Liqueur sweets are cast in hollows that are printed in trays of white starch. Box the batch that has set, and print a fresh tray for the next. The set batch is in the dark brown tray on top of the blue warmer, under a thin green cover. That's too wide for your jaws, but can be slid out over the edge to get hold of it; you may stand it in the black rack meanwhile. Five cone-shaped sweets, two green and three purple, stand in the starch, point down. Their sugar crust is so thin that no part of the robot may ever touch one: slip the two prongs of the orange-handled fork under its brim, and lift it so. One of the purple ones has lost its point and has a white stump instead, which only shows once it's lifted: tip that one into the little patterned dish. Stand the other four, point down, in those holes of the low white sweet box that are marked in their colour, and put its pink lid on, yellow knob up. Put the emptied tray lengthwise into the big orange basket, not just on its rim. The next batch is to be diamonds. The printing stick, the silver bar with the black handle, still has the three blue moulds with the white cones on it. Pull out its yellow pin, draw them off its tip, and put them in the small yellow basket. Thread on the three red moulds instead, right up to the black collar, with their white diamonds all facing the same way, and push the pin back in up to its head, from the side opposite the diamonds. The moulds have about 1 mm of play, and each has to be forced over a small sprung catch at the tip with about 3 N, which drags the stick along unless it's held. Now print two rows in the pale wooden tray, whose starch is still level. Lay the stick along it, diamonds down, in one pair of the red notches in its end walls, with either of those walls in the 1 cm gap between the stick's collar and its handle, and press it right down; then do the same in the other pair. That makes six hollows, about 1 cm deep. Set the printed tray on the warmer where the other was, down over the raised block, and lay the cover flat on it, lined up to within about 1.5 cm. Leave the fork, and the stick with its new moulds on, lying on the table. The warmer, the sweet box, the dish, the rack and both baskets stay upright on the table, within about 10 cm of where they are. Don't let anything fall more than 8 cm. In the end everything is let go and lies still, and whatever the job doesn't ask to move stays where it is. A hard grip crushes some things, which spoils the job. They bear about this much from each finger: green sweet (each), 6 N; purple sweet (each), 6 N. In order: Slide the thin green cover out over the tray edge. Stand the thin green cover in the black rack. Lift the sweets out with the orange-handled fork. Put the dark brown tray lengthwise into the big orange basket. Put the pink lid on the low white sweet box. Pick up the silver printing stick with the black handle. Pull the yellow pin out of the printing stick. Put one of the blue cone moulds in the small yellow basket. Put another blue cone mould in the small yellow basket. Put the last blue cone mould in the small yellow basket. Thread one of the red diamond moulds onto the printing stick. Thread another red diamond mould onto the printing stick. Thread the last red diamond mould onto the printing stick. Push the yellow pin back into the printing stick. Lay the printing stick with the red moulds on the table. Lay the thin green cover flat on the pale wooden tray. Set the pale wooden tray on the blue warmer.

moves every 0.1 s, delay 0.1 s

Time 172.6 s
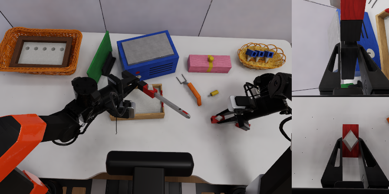C565 R563675308430571495498505600020 L496650333574527561500591460022

R488472482496513497490 L501497498
R491477487500508497490 L501498499
R491476487500507497490 L501498499
R489474483496512497490 L501498499
R490477485499508498490 L501498499
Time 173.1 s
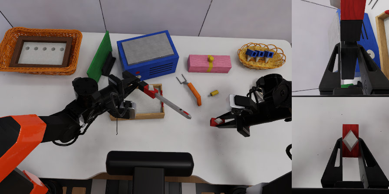C565 R558665302433574502519515597020 L496649333574527561501591460022

R490475484500508497490
R488472482496513496490
R490476485499508498490
R491475485500507498490
R489473482496512497490
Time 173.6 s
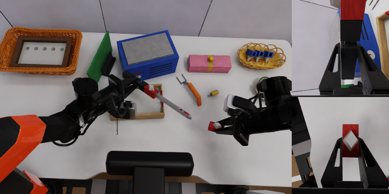C565 R553654295437578509537520591020 L496649333574526561501592460022

R490476485499507498490
R488474487500508498490
R485473488496513497490
R487477490499506499490
R487480496500504499490
